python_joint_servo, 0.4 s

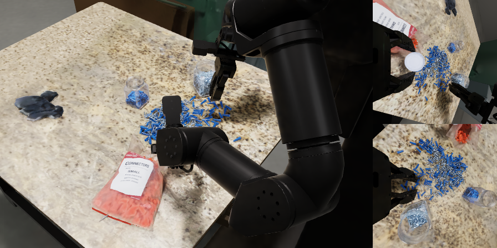R joints -20 -30 45 -107 -67 77 -36, 315 -93 61, 19 16 -97, 64 -77 0, 27. L joints 40 30 0 -125 -4 30 -34, 259 195 88, 45 -48 -76, -73 -68 0, 68. Camera -206 730 898, 43 -56 -71, -79 -61 0
right.servo_j([-0.345, -0.526, 0.791, -1.867, -1.162, 1.349, -0.624])
right.gripper.move(0.027)
left.servo_j([0.699, 0.523, 0.004, -2.184, -0.077, 0.516, -0.589])
left.gripper.move(0.068)

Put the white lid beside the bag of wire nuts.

left.servo_j([0.837, 0.551, 0.034, -2.129, -0.092, 0.339, -0.577])
left.gripper.move(0.057)
